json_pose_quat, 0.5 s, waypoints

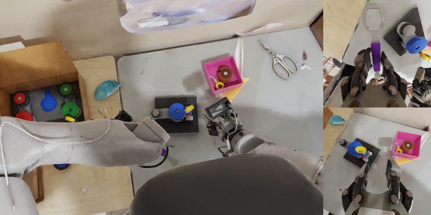R 372 -158 109, 73 31 -61, 38 -92 -2, 50. L 314 51 100, 13 -3 -99, 62 -78 10, 23. Camera 183 36 1088, 23 -4 -97, -16 -99 0
{"right": {"position": [0.372, -0.158, 0.109], "rotation": [0.094, -0.879, -0.172, -0.434], "gripper": 0.050}, "left": {"position": [0.314, 0.051, 0.100], "rotation": [0.034, 0.941, 0.334, 0.055], "gripper": 0.023}}

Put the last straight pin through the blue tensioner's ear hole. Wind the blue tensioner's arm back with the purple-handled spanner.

{"right": {"position": [0.378, -0.172, 0.113], "rotation": [0.088, -0.892, -0.174, -0.407], "gripper": 0.051}, "left": {"position": [0.263, 0.024, 0.073], "rotation": [-0.005, 0.925, 0.374, 0.060], "gripper": 0.000}}
